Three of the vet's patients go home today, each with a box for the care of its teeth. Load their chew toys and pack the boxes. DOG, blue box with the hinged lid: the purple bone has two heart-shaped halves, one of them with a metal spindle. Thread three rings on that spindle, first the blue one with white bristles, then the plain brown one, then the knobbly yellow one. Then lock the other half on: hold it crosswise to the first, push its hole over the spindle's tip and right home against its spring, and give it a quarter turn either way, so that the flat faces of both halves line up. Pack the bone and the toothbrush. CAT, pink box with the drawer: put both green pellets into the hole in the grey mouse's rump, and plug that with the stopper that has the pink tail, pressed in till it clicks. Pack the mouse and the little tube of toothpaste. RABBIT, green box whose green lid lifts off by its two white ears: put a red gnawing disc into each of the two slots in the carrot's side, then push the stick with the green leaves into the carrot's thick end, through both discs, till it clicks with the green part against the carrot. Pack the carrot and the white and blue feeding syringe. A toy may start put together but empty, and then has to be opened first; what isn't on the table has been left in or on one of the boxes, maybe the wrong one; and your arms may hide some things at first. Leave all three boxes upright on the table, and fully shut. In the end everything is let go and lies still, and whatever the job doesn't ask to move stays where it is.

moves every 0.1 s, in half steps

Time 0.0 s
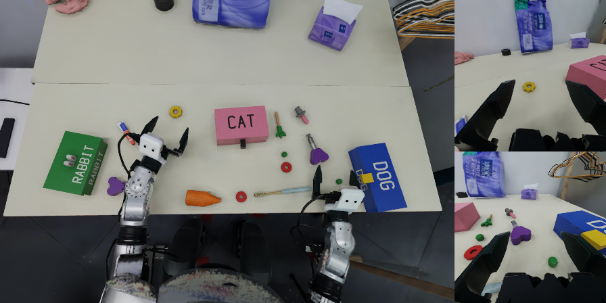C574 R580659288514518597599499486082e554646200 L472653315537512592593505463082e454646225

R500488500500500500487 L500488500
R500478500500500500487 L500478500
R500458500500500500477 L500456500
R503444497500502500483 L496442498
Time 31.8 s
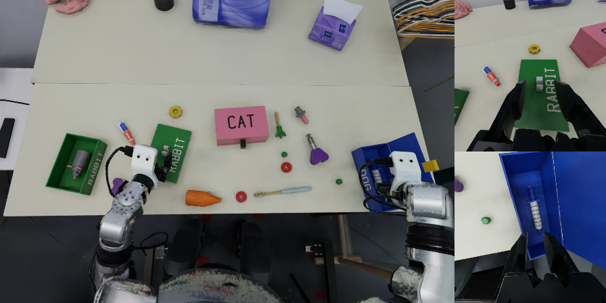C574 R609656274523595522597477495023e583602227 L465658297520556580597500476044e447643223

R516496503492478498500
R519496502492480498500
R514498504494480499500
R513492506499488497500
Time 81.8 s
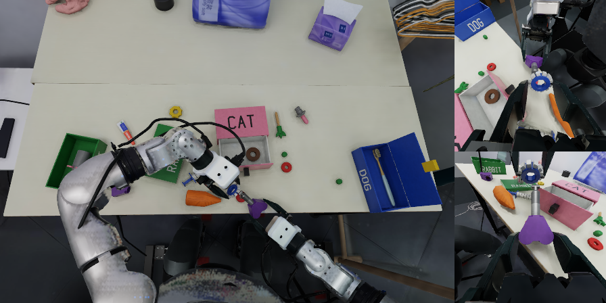C574 R526663262437543565566486573051e583616205 L510648269557566451436498423038e447603264

R493496492 L504496500
R495498496 L504496500
R497498497
hold
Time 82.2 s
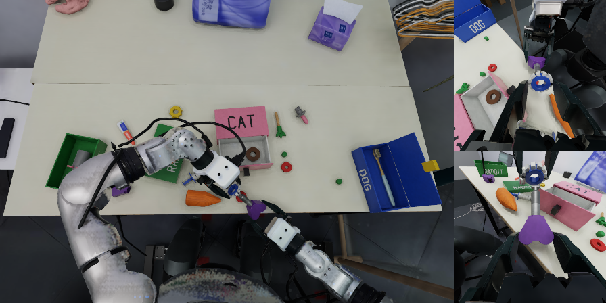C574 R525662261436542565566487574051e583616205 L511648269558566452436499423038e447603264

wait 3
L503502497498500499490
L506502496495498497490
L510506493
L511508494
L512510492
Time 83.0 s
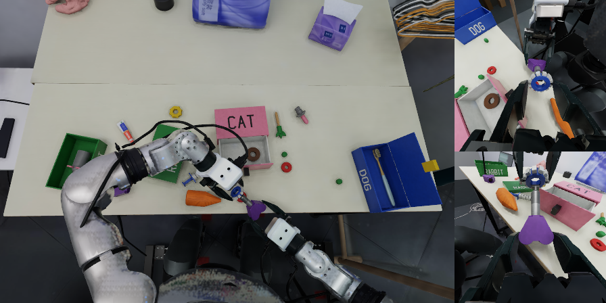C574 R525662261436542565566487574051e583616204 L513648268559564451436499423038e448604265

L510512492
L509514491
L508514493
L508514493
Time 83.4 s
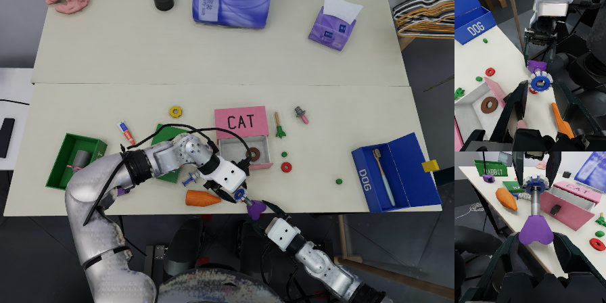C574 R525662261436542565566487574051e583616204 L515650266560563450437498422038e449606265

L508514493
L505514494
L506512492
L505508494
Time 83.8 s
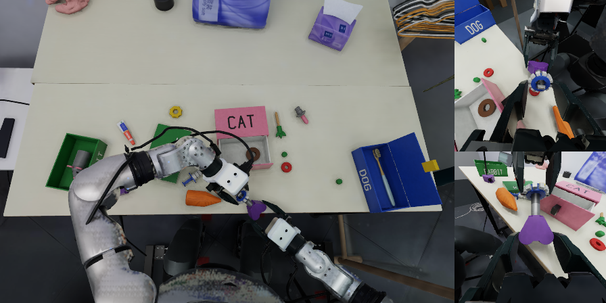C574 R525662261436542565566487574051e583616204 L516652265560564451437498422038e450606265

L502506496
L499504497
L499502497
hold
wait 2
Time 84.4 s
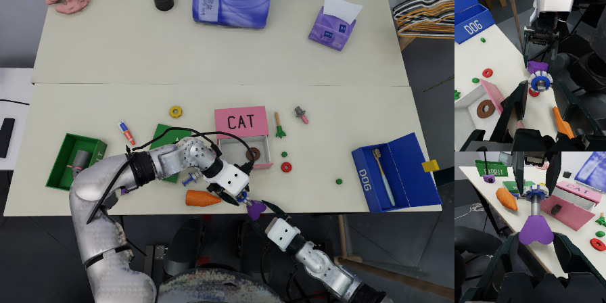C574 R525662261436542565566487574051e583616204 L517652265559564451437498422038e450607265

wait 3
L503506497
L510510493502502501490
L516516490
L519520487503502503490
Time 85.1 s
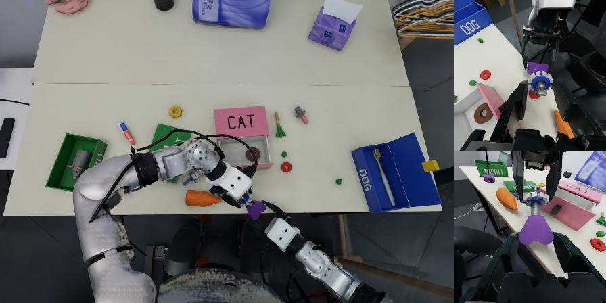C574 R525662261436542564566487574051e583616204 L518654264558564450436499423038e452607266

L519520487
L516518490502502505490
L509510495
L503504499
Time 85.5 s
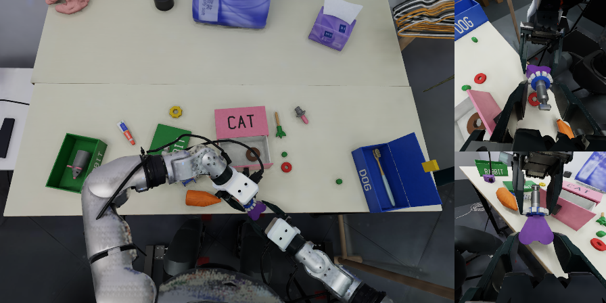C574 R525662261436542564566487574051e583616204 L521656262557566450435498424038e454609267

L501500503500500500514
L501500503500500500513
L501500503500500500510
hold
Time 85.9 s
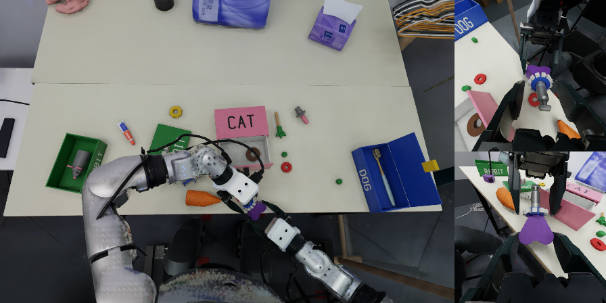C574 R525662261436542565566487574051e583616204 L521656262556566450435498424049e454609267

hold
hold
L490492507
L481482513
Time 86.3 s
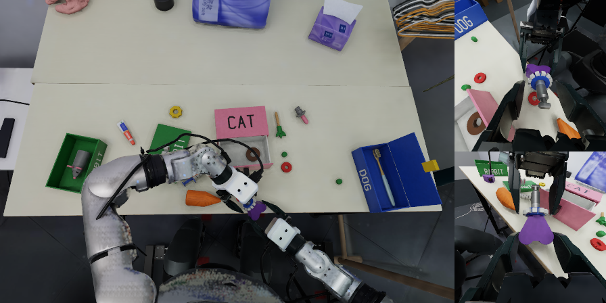C574 R525662261436542565566487574051e583616204 L521656262556566450435498424049e454609267

L466466526
L460450534
L476436546506496505500
L496428556514494513500
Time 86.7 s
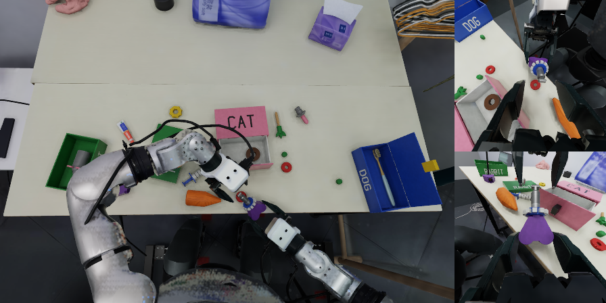C574 R525662261436542565566487574051e583616204 L514648269554570453435499424049e452603266

L517440563522492523500
L526456567526492530500
L526496567529492533500
L515530573532492535500
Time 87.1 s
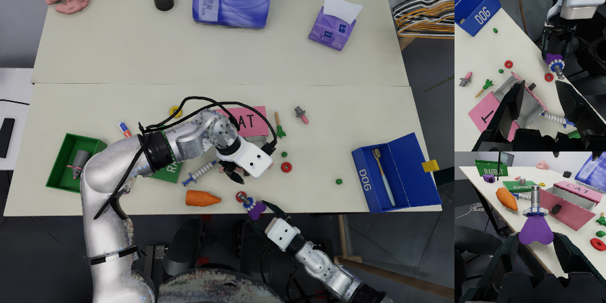C574 R525662261436542565566487574051e583616204 L520642279542584465436501424049e462595269

L510550573533492533500
L509546572534494531500
L503532556525494522500
L501524551522494519495
